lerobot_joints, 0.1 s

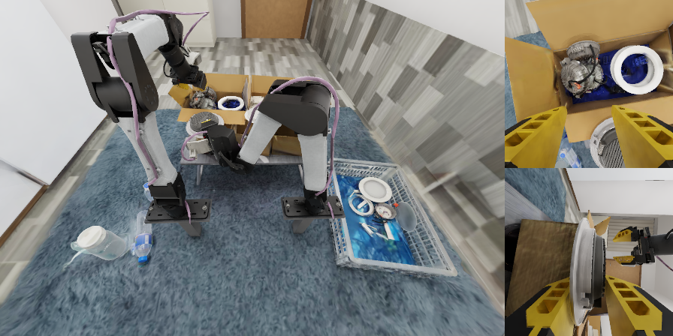R joints 69 109 39 65 41 -89, 264 141 384, 89 45 -7, 4 8 100, 32. L joints -2 102 100 -62 6 11, 428 202 460, 44 -12 -89, -25 -97 1, 59. Camera -248 -3 799, 61 -3 -79, -3 -100 2
{"right_j1.pos": 68.6, "right_j2.pos": 109.0, "right_j3.pos": 38.8, "right_j4.pos": 64.7, "right_j5.pos": 41.4, "right_j6.pos": -89.4, "right_grip.pos": 33, "left_j1.pos": -1.7, "left_j2.pos": 102.3, "left_j3.pos": 100.5, "left_j4.pos": -61.7, "left_j5.pos": 6.0, "left_j6.pos": 11.5, "left_grip.pos": 63}

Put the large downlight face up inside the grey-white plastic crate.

{"right_j1.pos": 68.1, "right_j2.pos": 107.5, "right_j3.pos": 39.7, "right_j4.pos": 60.4, "right_j5.pos": 41.4, "right_j6.pos": -89.6, "right_grip.pos": 0, "left_j1.pos": -1.7, "left_j2.pos": 102.3, "left_j3.pos": 100.5, "left_j4.pos": -61.7, "left_j5.pos": 6.0, "left_j6.pos": 11.5, "left_grip.pos": 63}
